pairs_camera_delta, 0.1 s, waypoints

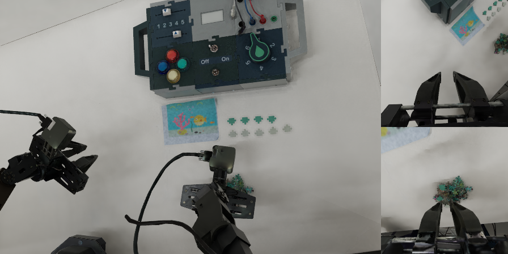R 70 168 828, 18 14 97, 97 13 -19, 16. L -235 62 824, 49 -17 85, 73 61 -30, 30. Camera 859, -29 -7 -95

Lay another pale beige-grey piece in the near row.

R: position x=-2 y=-2 z=+0 rotation rx=-3.5 ry=-3.1 rz=-18.6 grip=-7 | L: position x=+0 y=+0 z=+0 rotation rx=+0.2 ry=-0.6 rz=+0.1 grip=+1
